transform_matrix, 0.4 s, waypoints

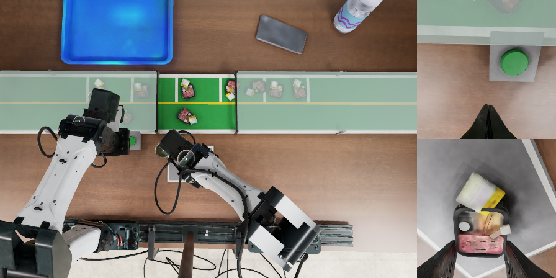R 194 -12 24, -1 -3 -100, 83 -55 1, 37. L 245 213 91, -2 0 -100, 2 -100 0, 0. Camera 157 -17 998, 12 -2 -99, 2 -100 2
right matrix: 0.551 0.834 -0.009 0.194 0.834 -0.551 -0.025 -0.012 -0.026 0.006 -1.000 0.024; gripper: 0.037
left matrix: 0.999 0.023 -0.023 0.245 0.024 -1.000 0.003 0.213 -0.023 -0.004 -1.000 0.091; gripper: 0.000

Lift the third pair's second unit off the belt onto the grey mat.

right matrix: 0.555 0.832 -0.009 0.192 0.832 -0.555 -0.016 -0.007 -0.018 0.001 -1.000 0.024; gripper: 0.026
left matrix: 0.999 0.022 -0.023 0.245 0.022 -1.000 0.003 0.213 -0.023 -0.004 -1.000 0.090
